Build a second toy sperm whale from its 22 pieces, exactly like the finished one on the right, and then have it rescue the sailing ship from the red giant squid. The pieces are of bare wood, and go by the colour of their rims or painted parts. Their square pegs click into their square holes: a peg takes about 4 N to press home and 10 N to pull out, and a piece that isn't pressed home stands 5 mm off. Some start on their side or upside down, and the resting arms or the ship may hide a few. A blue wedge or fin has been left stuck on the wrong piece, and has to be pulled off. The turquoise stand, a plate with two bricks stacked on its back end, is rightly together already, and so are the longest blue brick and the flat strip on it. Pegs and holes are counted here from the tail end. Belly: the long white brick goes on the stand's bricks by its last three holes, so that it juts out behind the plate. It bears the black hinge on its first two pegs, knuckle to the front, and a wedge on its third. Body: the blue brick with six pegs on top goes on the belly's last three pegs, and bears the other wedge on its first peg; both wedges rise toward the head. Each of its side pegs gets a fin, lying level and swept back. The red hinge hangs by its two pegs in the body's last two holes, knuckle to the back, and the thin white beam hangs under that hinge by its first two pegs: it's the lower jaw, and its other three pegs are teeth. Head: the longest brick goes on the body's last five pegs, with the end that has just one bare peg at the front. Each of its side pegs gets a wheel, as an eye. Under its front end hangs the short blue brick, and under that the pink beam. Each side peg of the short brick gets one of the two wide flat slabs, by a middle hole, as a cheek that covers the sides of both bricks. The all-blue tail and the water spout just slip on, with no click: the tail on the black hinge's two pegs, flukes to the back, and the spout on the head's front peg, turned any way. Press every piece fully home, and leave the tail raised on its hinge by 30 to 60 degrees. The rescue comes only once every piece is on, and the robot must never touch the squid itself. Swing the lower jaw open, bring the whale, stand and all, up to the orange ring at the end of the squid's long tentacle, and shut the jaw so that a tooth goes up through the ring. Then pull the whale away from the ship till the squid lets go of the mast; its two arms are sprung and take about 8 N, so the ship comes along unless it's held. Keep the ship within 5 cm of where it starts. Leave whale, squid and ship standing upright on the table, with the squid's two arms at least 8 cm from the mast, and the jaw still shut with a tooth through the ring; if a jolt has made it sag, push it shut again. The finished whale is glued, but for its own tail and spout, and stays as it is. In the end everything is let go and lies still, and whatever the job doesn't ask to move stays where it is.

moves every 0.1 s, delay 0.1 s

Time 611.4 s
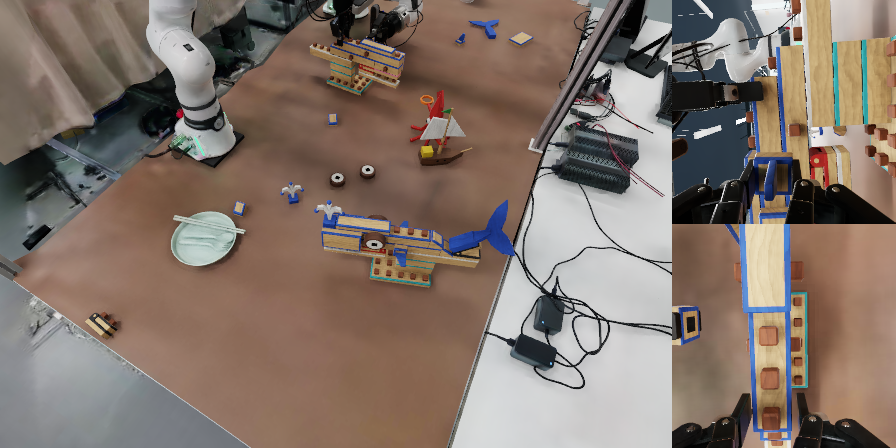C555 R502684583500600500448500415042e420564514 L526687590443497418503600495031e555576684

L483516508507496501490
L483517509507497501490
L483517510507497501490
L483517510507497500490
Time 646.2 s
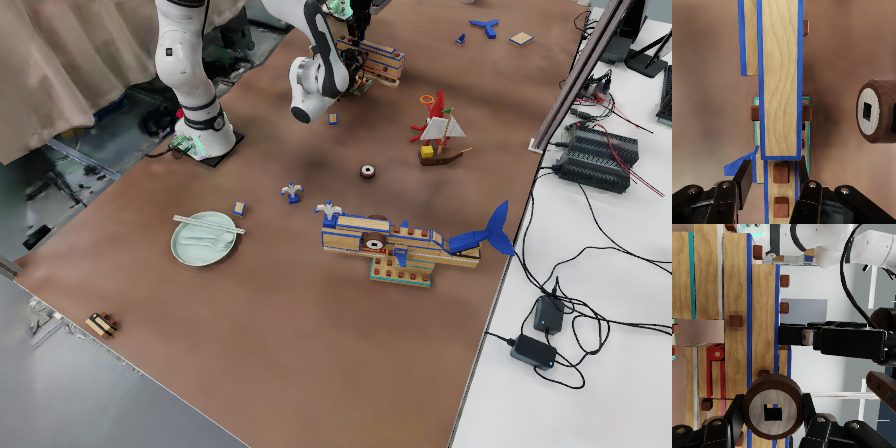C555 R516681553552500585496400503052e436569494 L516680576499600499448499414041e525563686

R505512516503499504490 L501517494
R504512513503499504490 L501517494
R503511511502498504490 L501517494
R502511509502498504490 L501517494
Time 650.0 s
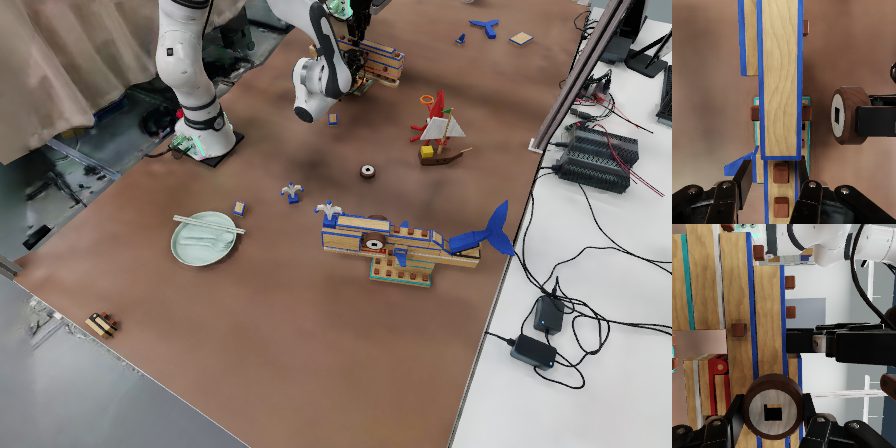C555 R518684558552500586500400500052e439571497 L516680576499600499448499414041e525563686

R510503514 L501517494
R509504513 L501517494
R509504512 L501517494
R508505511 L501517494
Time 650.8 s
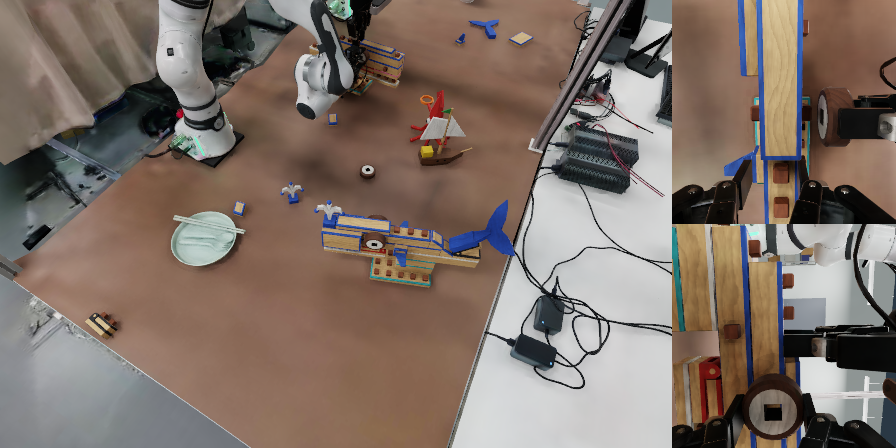C555 R519683561552500586500400500052e439571498 L516680576499600499448499414041e525563686

R506506507 L501517494
R506506507 L501517494
R506506507 L501517494
R506506507 L501517494
R504506505 L501517494
R503507503 L501517494
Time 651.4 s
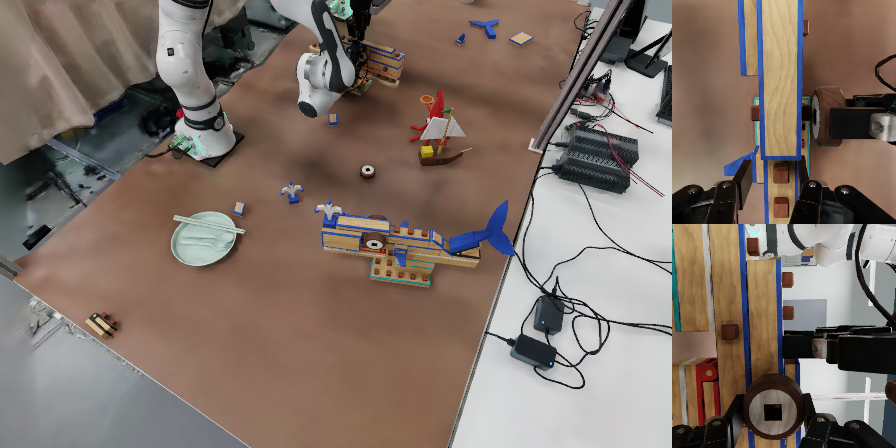C555 R520683562551501586500400501052e439571498 L516680576499600499448499414041e525563686

R502507500 L501517494
R501506500 L500517494
R501503500 L500516495
L499513495
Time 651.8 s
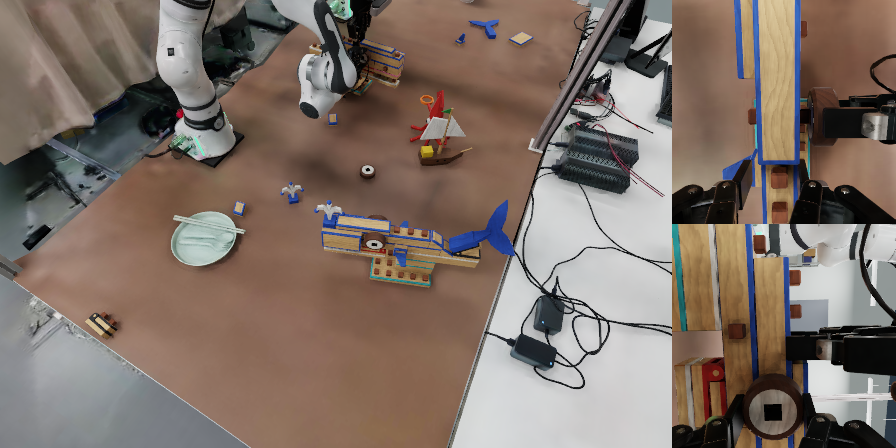C555 R521685562551501586501400501052e440573499 L516684576500600500448500414041e526564684

R499497500 L499507496
R499496500 L500499495
R499496500 L500494495
R499496500 L500492496
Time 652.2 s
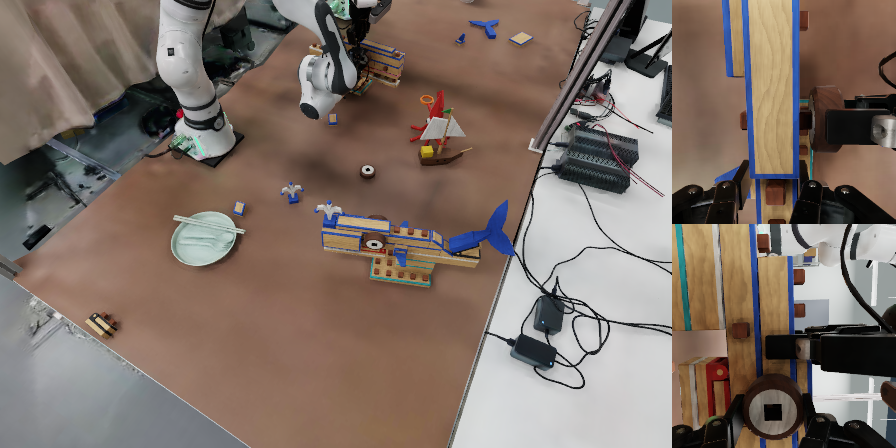C555 R521685562551501586501400501052e441573499 L516686575500600500448500414041e526565682

R499496500 L500494498
R499496500 L500496501
R499497500 L501498503
R499497499 L501499504
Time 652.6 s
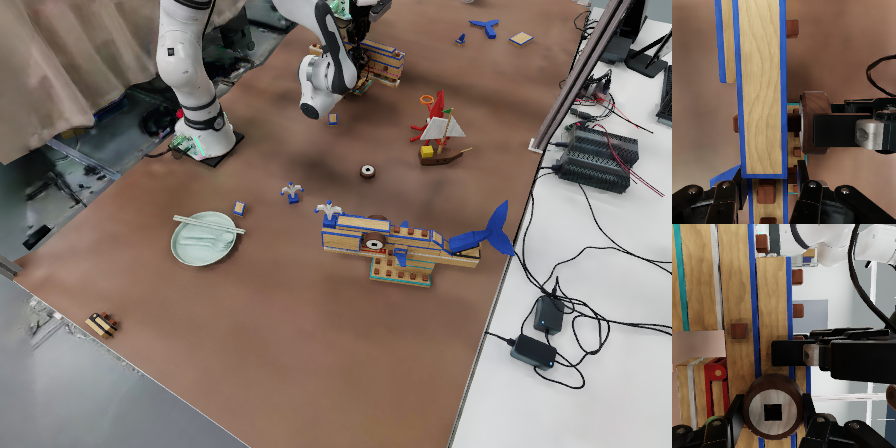C555 R521685563551501586501400500052e441573499 L516685574500600499448499414041e526566682

R499498499 L501499504
R499498499 L501499503
R499499499 L500498502
R499499499 L500498502
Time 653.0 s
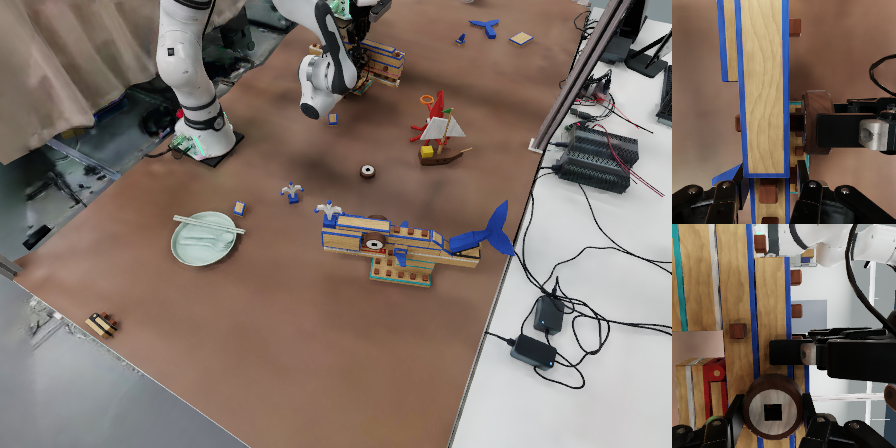C555 R521685563551500586501400500052e441573499 L516685575500600500448500414041e526565682

R499499499 L500498501
R499498499499500501490 L500498501
R500497500
R500498500
R500498500
hold
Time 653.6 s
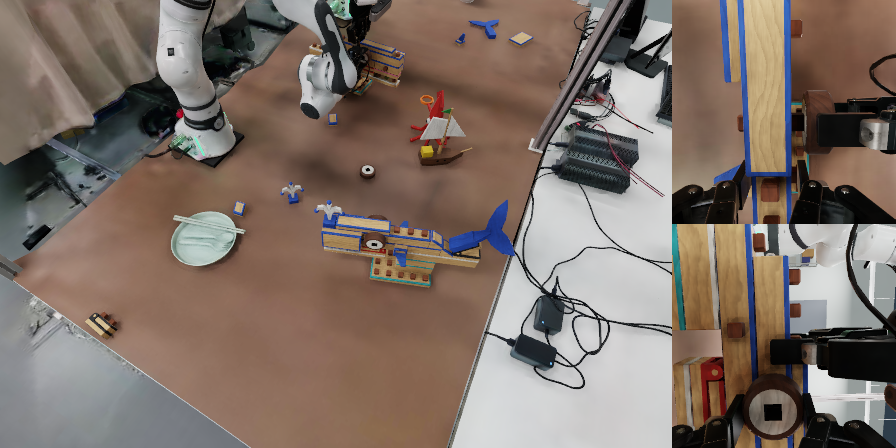C555 R521684563551500586500400500052e441573499 L516684575501600500448500414041e526565682

hold
hold
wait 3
R498499501
R498499501
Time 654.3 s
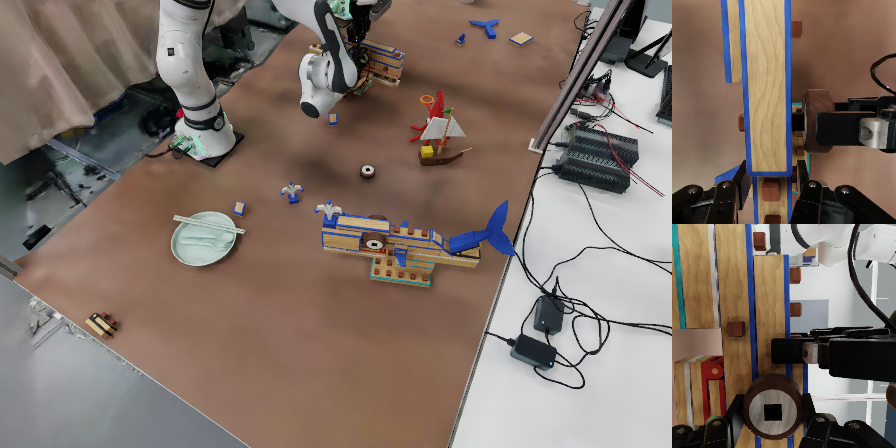C555 R521684562551502586501400502052e440572499 L516684575501600500448500414041e526565682

R498499501
R498499501
hold
hold
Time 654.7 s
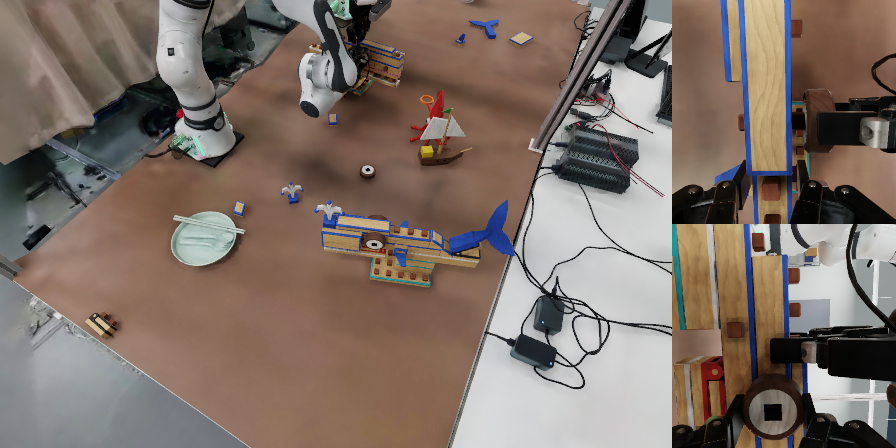C555 R521684562551502586501400501052e440572499 L516685575501600500448500414041e526565682

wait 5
R501501502
R501502503
R501502503
R501502503
R501502502
R502502501
R502502501
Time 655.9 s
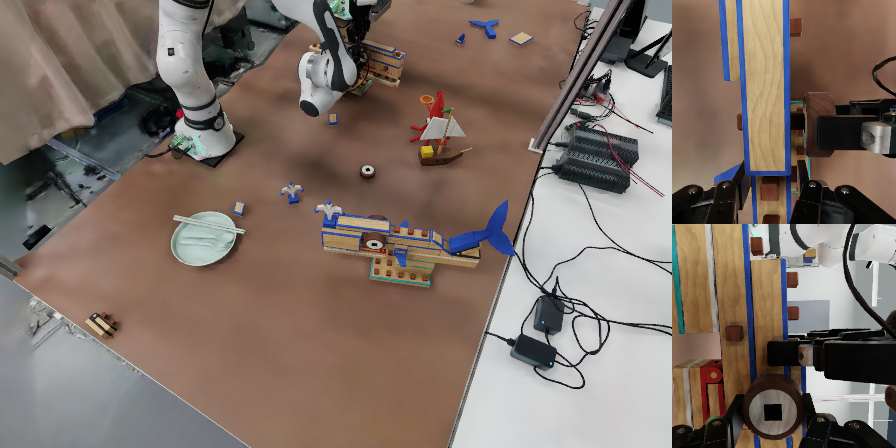C555 R521684563551502586502400501052e439572499 L516685575501600500448500414041e526565682

R502502500
R502502500
R502502500
R501502498
R499502495
R498501493499500500490
R498501492
R498501493
R498501493
R498501494
R499501495
R499501496
R500501497
R500501497
R500501497
R500501497
R500501497
R500501497
R500501497
R500501497
R500501497
R499501498
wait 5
R501500502
R503501504
R504501505
R504501505
R503501505
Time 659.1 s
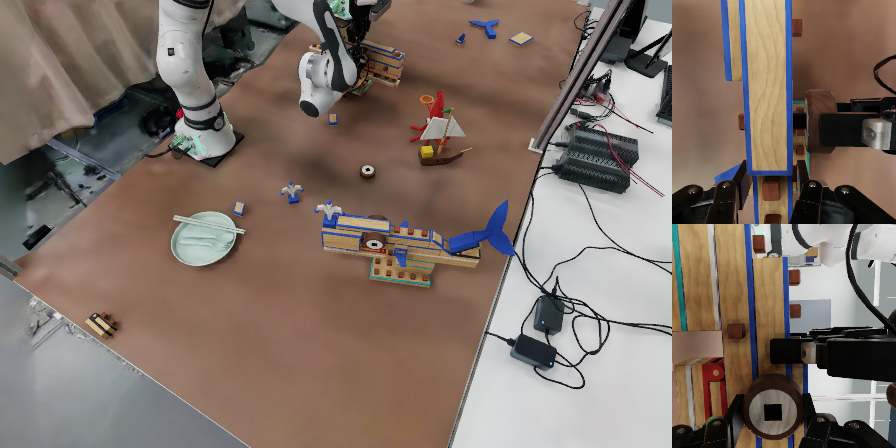C555 R521684562551503586502400502052e439572499 L516685575501600500448500414041e526565683

R503501505
R503501505
R502501504
R502501504
R501501504
R501501503
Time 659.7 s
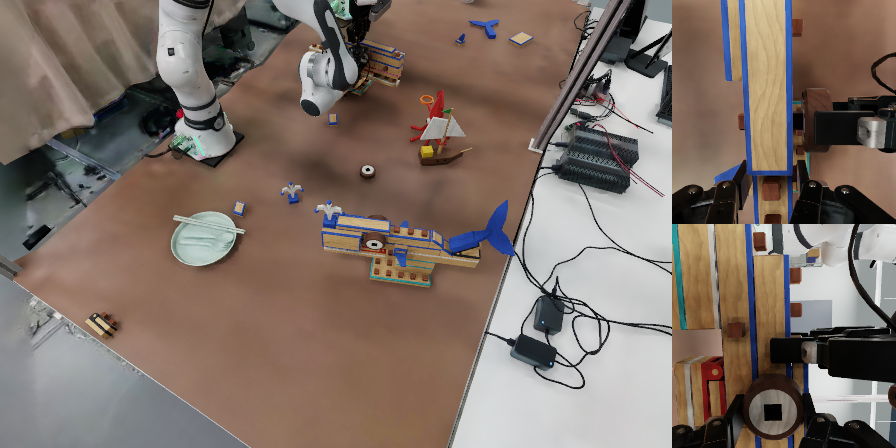C555 R522684563551503586501400503052e439572499 L516685575501600500448500414041e526565683

R501501502
R500501502
hold
hold
hold
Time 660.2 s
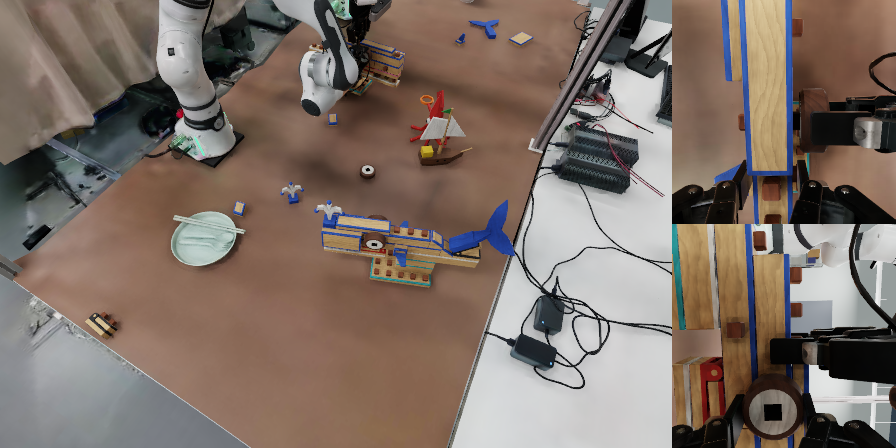C555 R522684564550503586501400503052e440572499 L516685575501600500448500414041e526565683

hold
hold
hold
hold
hold
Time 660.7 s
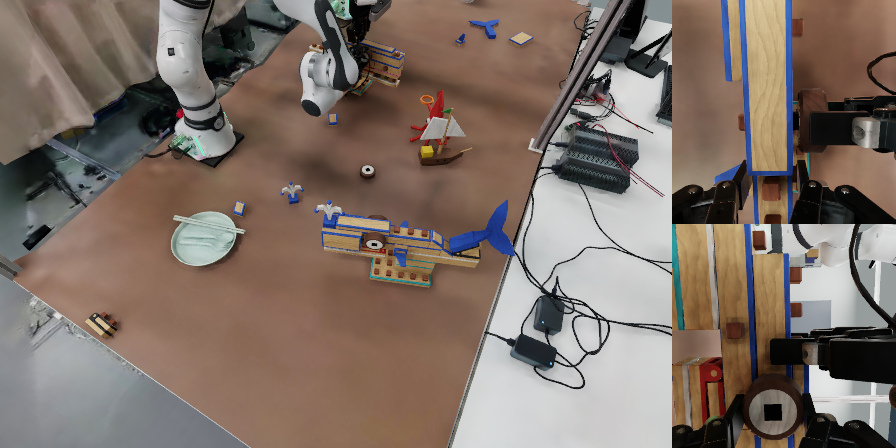C555 R522684564551502586501400502052e440572499 L516685575501600500448500414041e526565683

hold
hold
L500500500500500500460
L500500500500500500460
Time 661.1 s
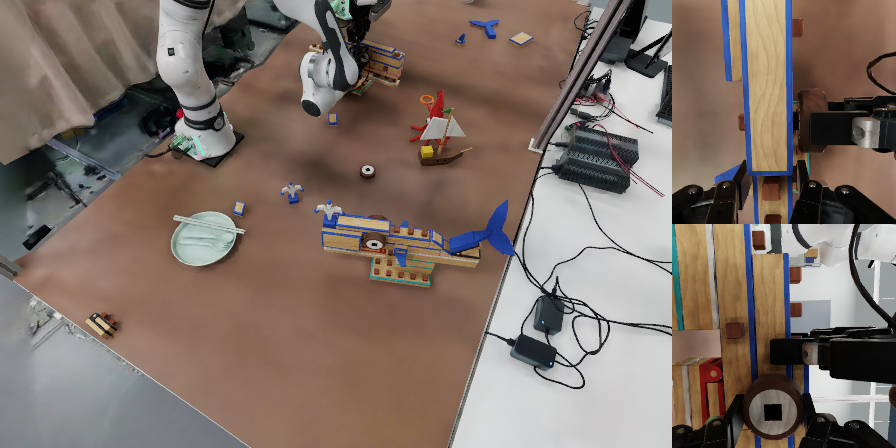C555 R522684564551502586501400502052e440572499 L516685575501600500448500414036e526565683

L500500500500500500460
L500500500500500500467
L500500500500500500467
L500500500500500500467
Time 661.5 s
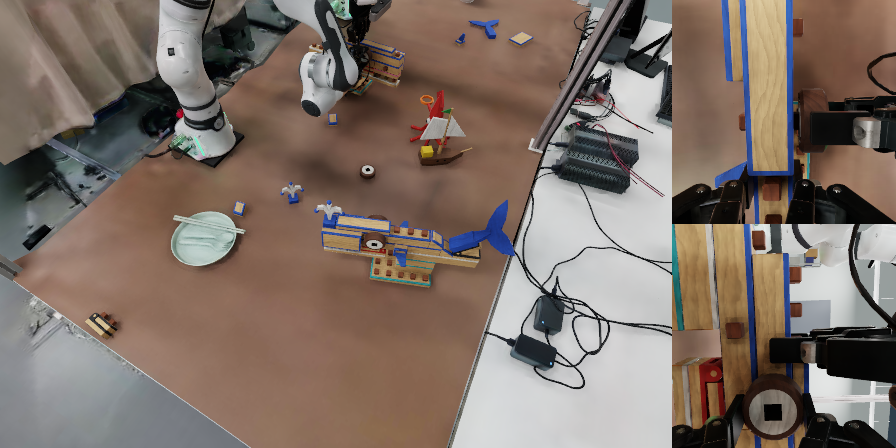C555 R522684564551502586501400502052e440572499 L516685575501600500449500414032e526565683

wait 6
R500500502 L500504501501500500490
R501500504500500499490 L500508502
R502500504 L500508502
R503500506 L500508502
R505500508 L500508502
R505500510 L500508502
R507500512 L500508502
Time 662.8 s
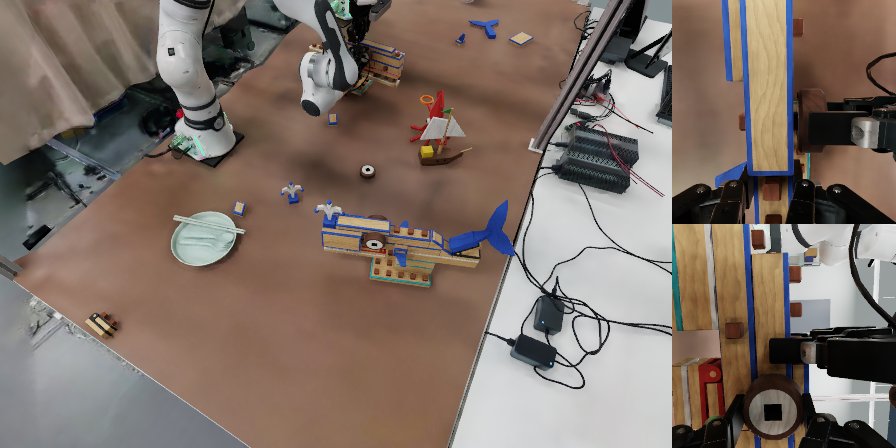C555 R522684564551502586502400501052e440572499 L516685575501600500449500414032e526565683

R508500514 L500508502
R508500515 L500508502
R508500514 L500508502
R507500512 L500508502
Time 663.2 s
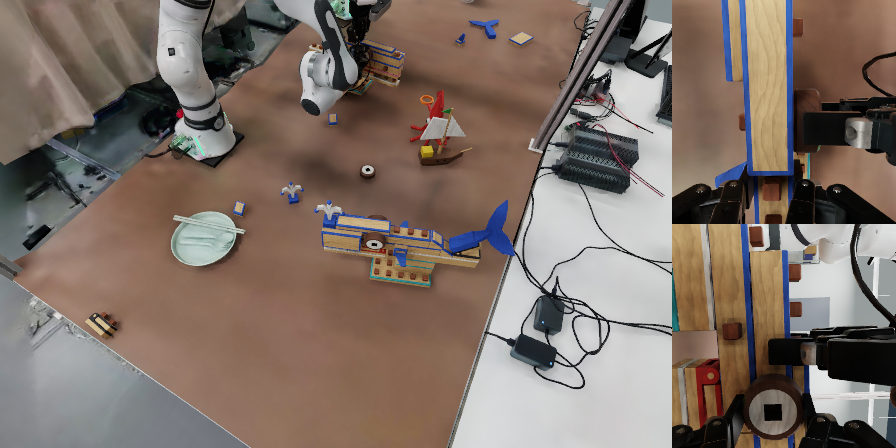C555 R523684565552502586502400501052e440572500 L516685575501600500449500414032e526565683

R507500512 L500508502
R507500512 L500508502
R507500512 L500508502
R507500512 L500508502
R507500512 L500508502
R507500512 L500508502
R503500506500499500490 L500504501
R499500500 L500500500
R499500500
R499500500
R499500500500500500520
R499500500500500500520
R499500500500500500520
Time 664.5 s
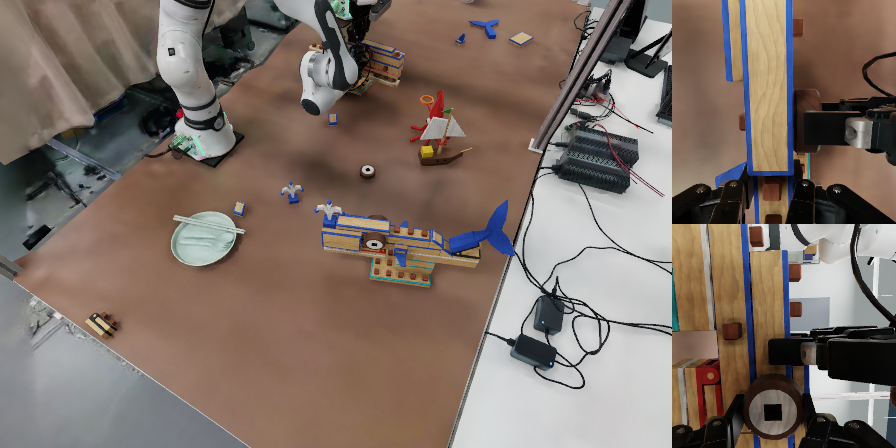C555 R522684565552502586502400501057e440573500 L516684575501600500449500414032e526565683

R499500499500500500514
R502499496
R504498494
R504498494
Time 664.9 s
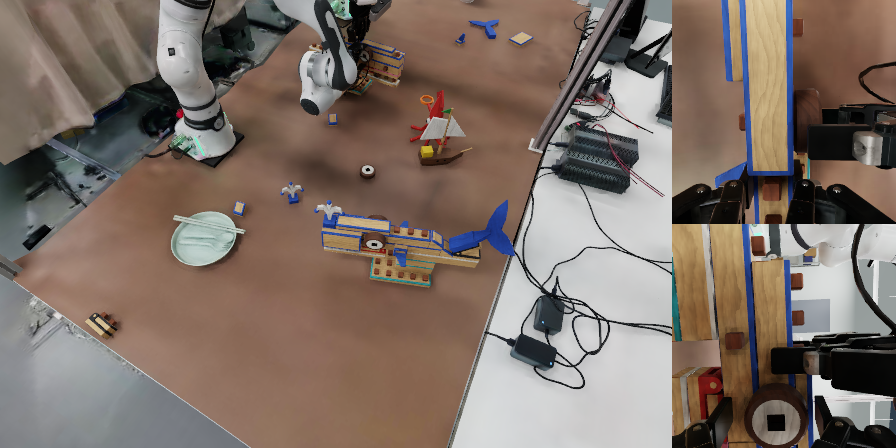C555 R521685566551502586502400501071e440573500 L516684575501600500449500414032e526565683

R504498494
R504498495
R503498496
R502498498
R494498489
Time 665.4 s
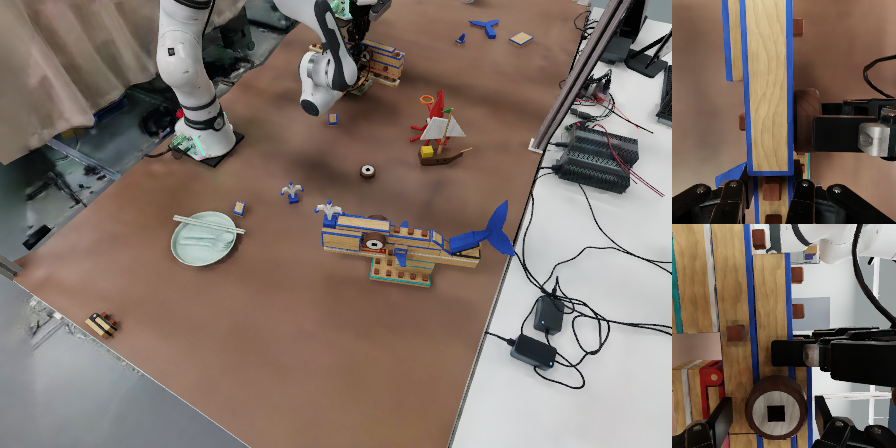C555 R522685565552502585502400501071e440573499 L516685575501600500449500414032e526565683

R488498481
R483497476
R482496480
R481494483
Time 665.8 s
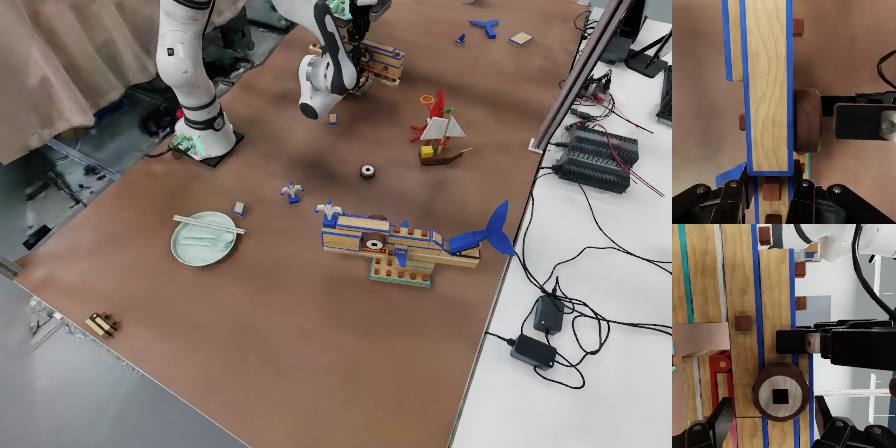C555 R521686559553502585502400501071e441573498 L516685575500600501449501414032e526565682

R481492486
R482491488
R483490489
R484490490
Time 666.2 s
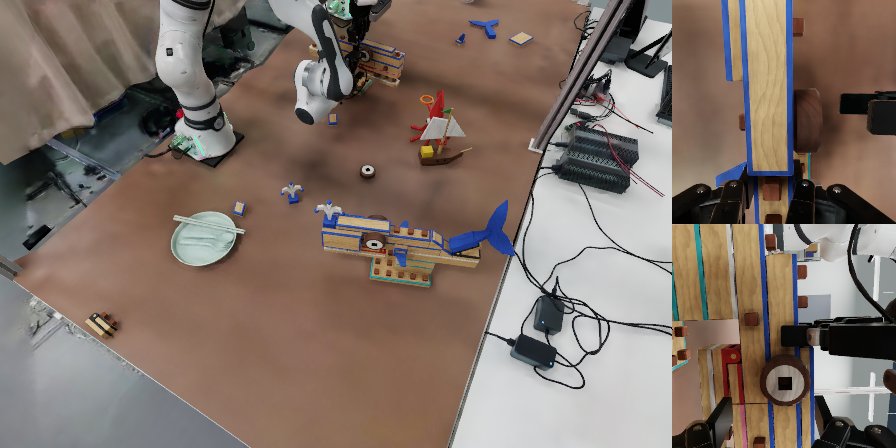C555 R519687555553502585502400501071e440572496 L516684575500600501449501414032e526565682

R484490491
R485491492
R485491492
R486491493
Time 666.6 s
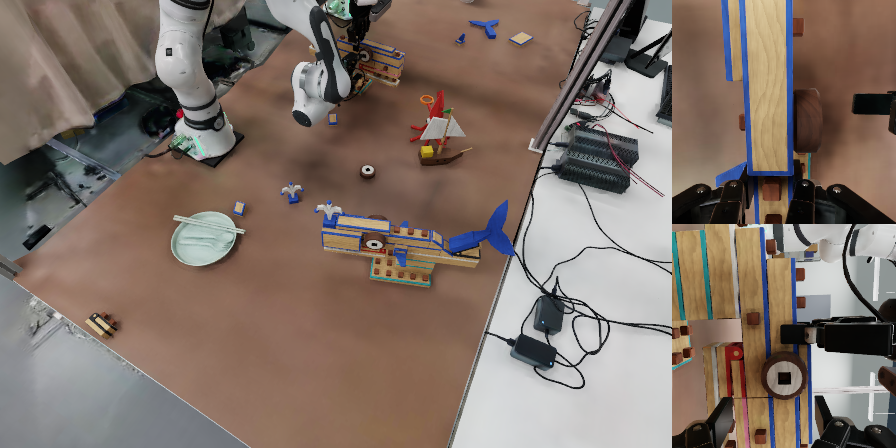C555 R517686552553502585502400501071e440572495 L516684575500600501449501414032e526565682

R487491495
R489491497
R490491499
R490491500
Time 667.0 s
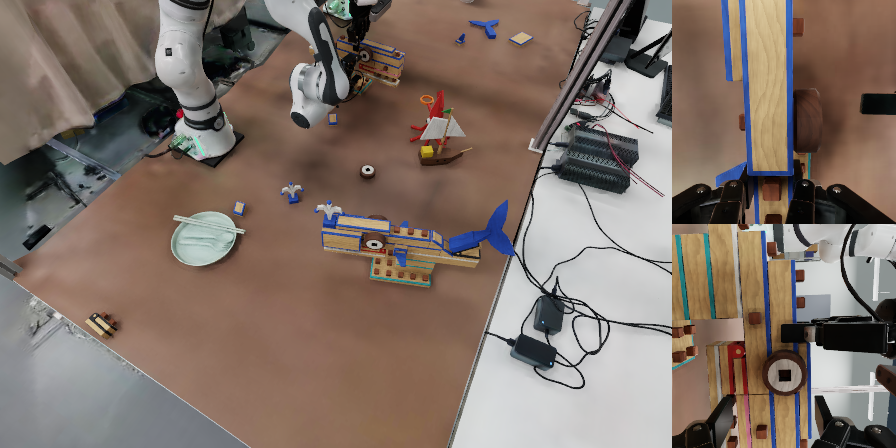C555 R516686551553502585502400501071e439571494 L516684575500600501449501414032e526565682

R491491500
R491491500
R492492500
R494493499
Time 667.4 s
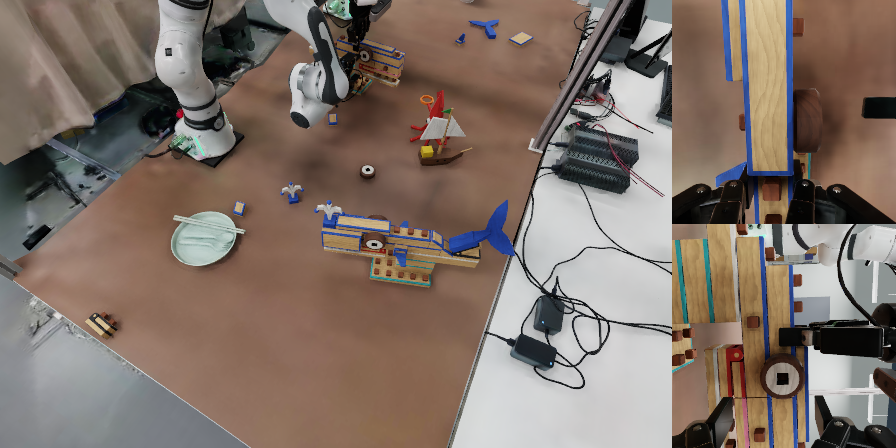C555 R514685551552502586502400501071e438570494 L516684575501600501449501414032e526565682

R497496499
hold
hold
R502502501
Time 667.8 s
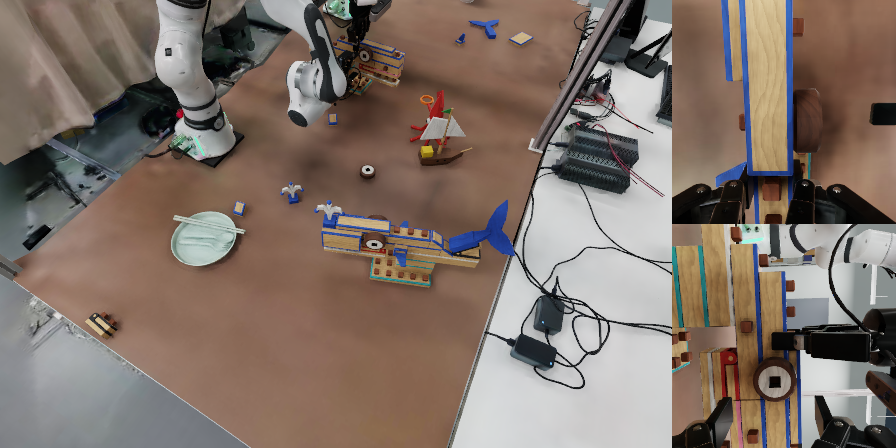C555 R513683551552502586501400501071e437569493 L516684575501600501449501414032e526565682

R502503501
R502503501
R502503501
R502503501
R502503501
R502503501
R502503501
R502503501
R502503501
R502503501
R502503501
R502502501
R502502501
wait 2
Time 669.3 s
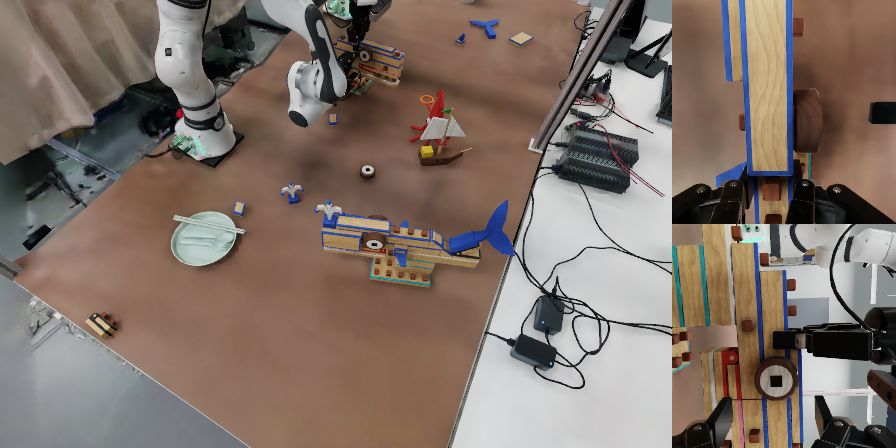C555 R514684551552502586502400501071e437570494 L516684575501600501449501414032e526565682

hold
hold
hold
R499497494494498495489
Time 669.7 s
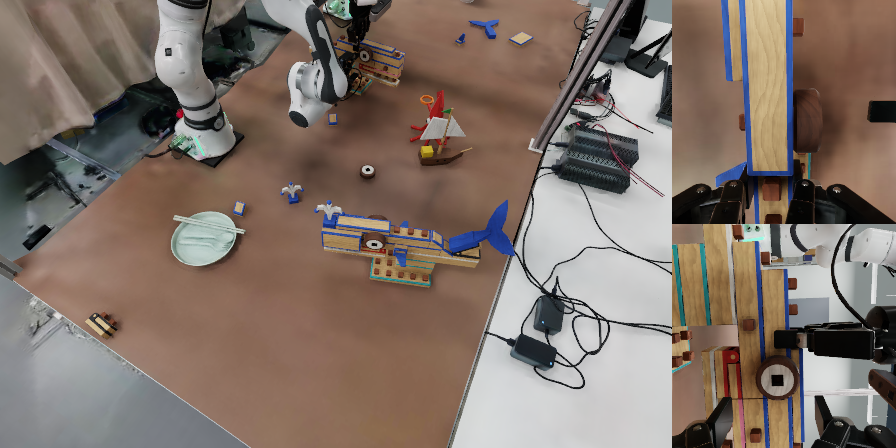C555 R514684551552502586502400501071e437570493 L516684575501600501449501414032e526565682

R499494488488496490489
R499493481482495485489
R500489476479494482500
R499486474479494480500
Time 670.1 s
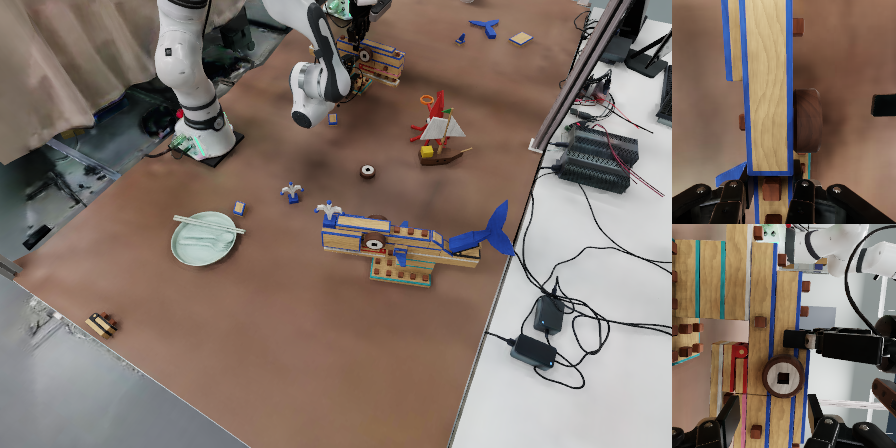C555 R515686548548507588491401513060e436569493 L516684575501600501449501414032e526565682

R498484474479494480500
R497486475479494480500
R496488475478494480500
R496490476478494480500
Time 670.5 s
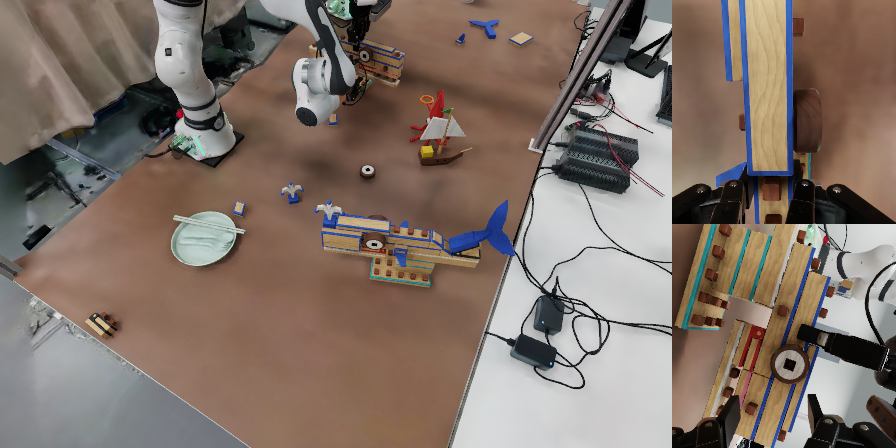C555 R515684540544518588470411533060e431566491 L516684575501600501448501414032e526565682

R496490476479494479500
R496490476479493479500
R496491476479493480500
R496491475479493480500 L499485500499504501490
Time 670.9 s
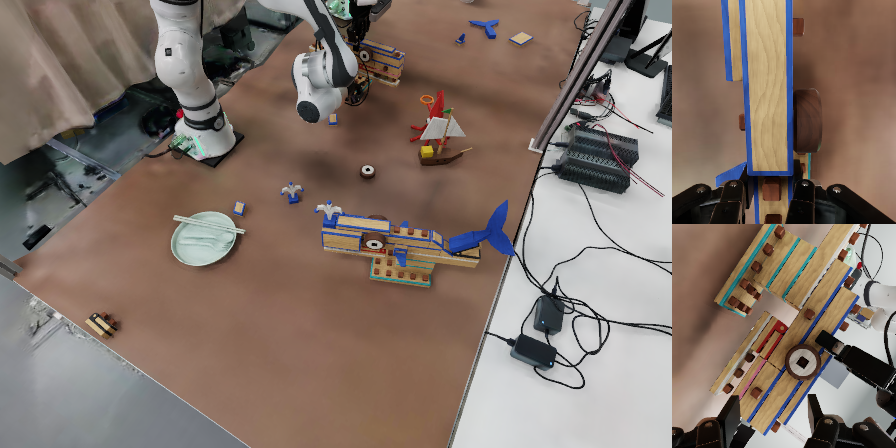C555 R515685534542526587454424545060e427563489 L516684575501600501448501414032e526565682

R497490476479493480500 L498470501499509501490
R496489483485495485500 L498470501499508500490
R496489483486495485500 L497471503499513499490
R495490482484494484500 L496474506499517499490
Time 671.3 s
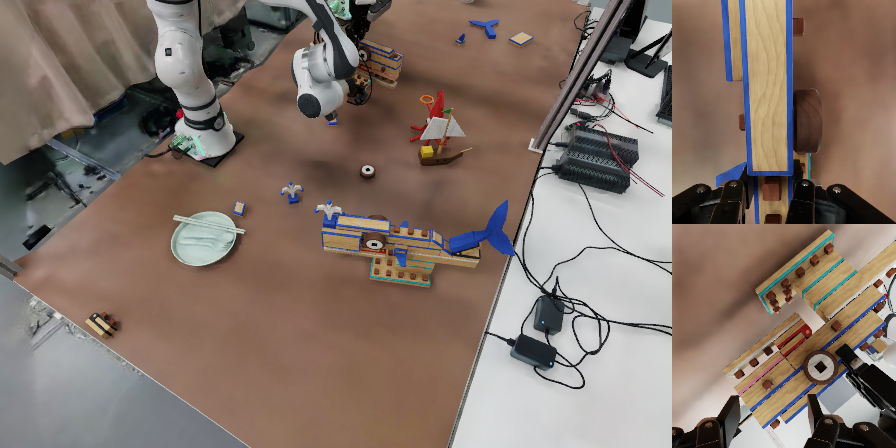C555 R516684529541534584440440554060e423562488 L515683574499600500441499420032e526565683

R495492478482492482500 L494477509500522499490
R495491477481492481500 L493479511500525499490
R496490476481491480500 L494481513501526498490
R496490477480490480500 L495481514501526498490
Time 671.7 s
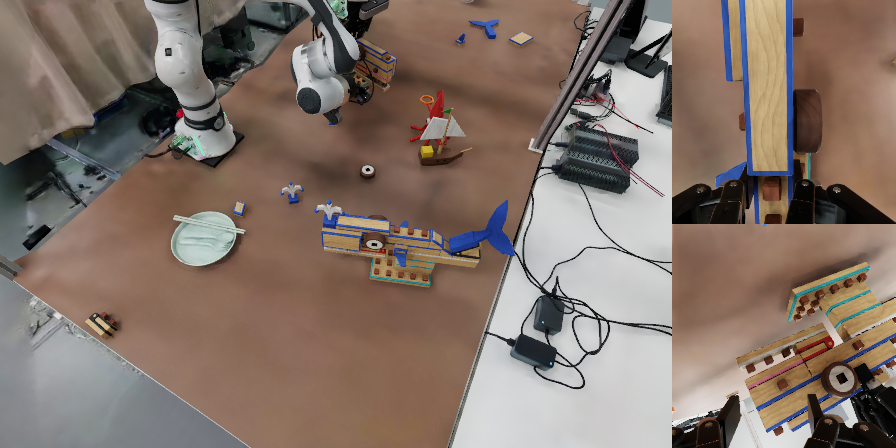C555 R516685523541542581428461557060e420560488 L512682574498600499422498437032e525565683

R495490477481488481500 L496482515501526498490
R496489478481486481500 L497482516500526498490
R496489478482485482500 L498481516500526497490
R497490478483484483500 L498481516500526497490
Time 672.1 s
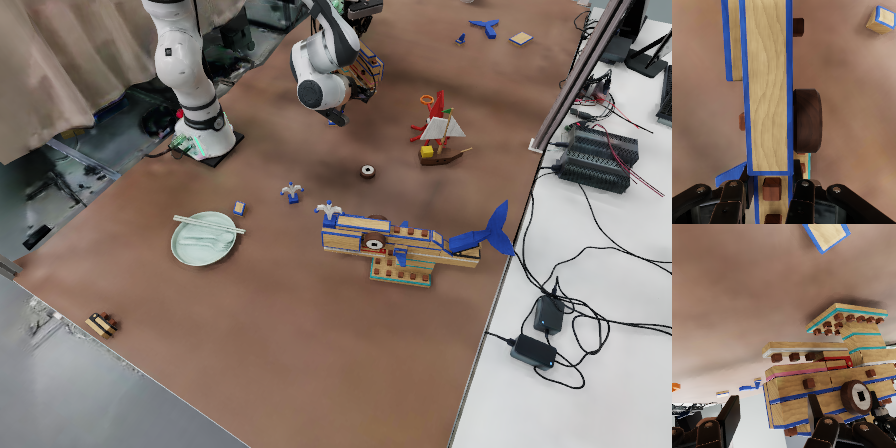C555 R516685516537551577414488550060e417559487 L509682576498600500406498465032e525564684

R497491479483483484500 L497481515500526497490
R497491479484482484500 L497482515500526497490
R497491479484482485500 L497482514499526497490
R497491479484482485500 L497482514499526497490
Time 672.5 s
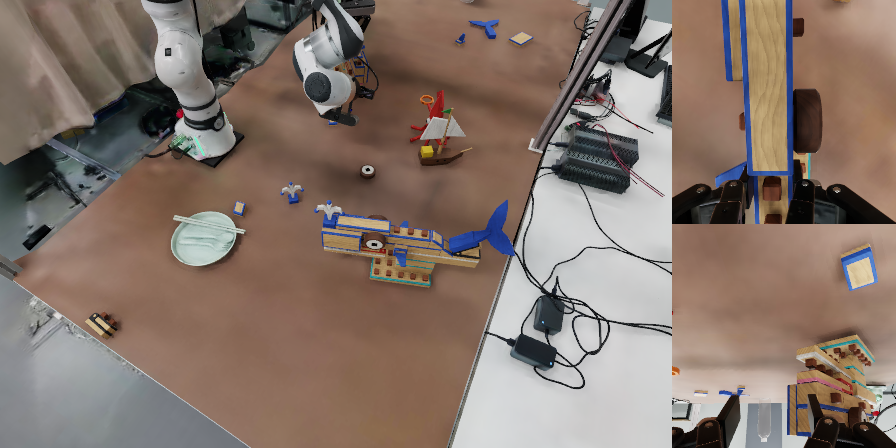C555 R516685511532558575407504536060e417559486 L507681577498600500401498489032e525564685

R497491479484481485500 L498482514499526497490
R497491480484481485500 L498483513499526497490
R497491481485482486500 L498483513499524497490
R497491483487484487500 L499483512499521498490
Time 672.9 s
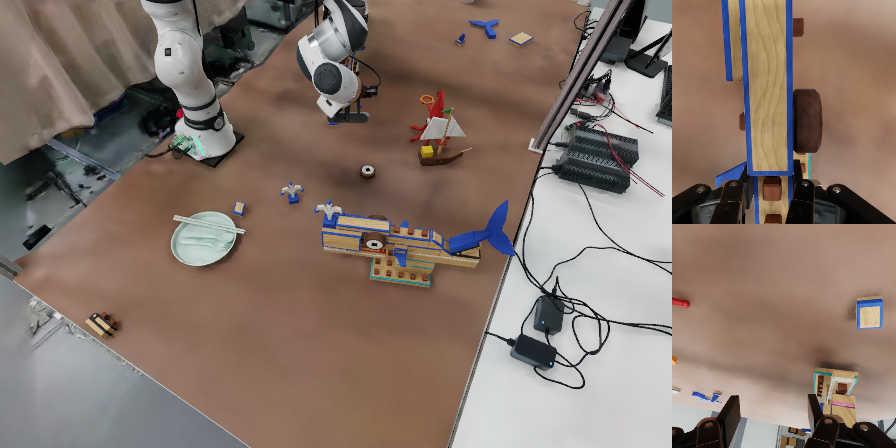C555 R516685506525567570403520516060e416559486 L505681579498600501402498517032e524563686

R497491486489486488500 L499483511499518498490
R496491487490487489500 L500483510499516498490
R496491487491488490500 L500483510498515497490
R496491487491488491500 L500484510498515497490
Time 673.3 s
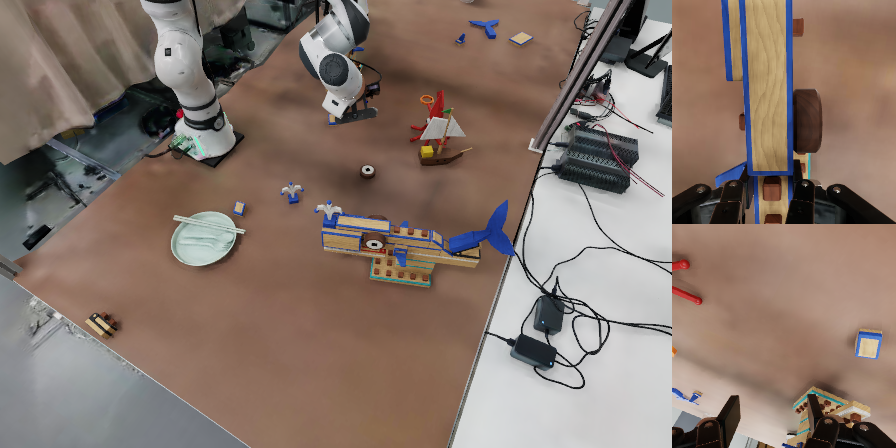C555 R516685502522572566404530500060e416559486 L503681580497600501407497536032e524563686

R496491489493490492500 L501484510498512497490
R496491492495493493500 L502484509499507497490
R496491495497496495500 L504484507499503497490
R495491497499497496500 L505484506
